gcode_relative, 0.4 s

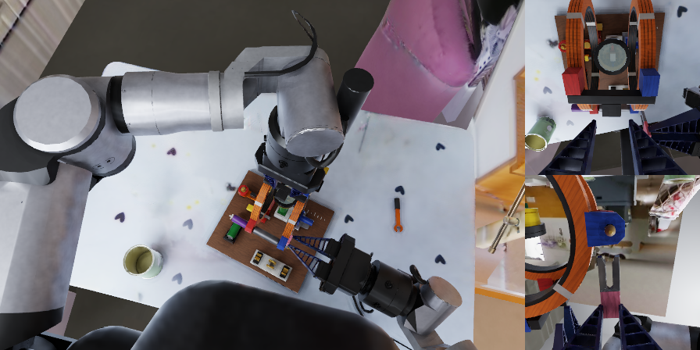R 277 -46 227, 24 97 0, -97 24 -1, 17. L 362 -3 294, -2 1 -100, -25 -97 -1, 34. Camera 140 -12 915, 36 8 -93, 23 -97 0

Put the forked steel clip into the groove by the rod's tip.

T1 G91 G1 X-1.1 Y-0.1 Z-8.1 A0.0 B1.0 C0.0 S0.0
T2 G91 G1 X0.0 Y0.0 Z0.0 A0.0 B0.0 C0.0 S34.8
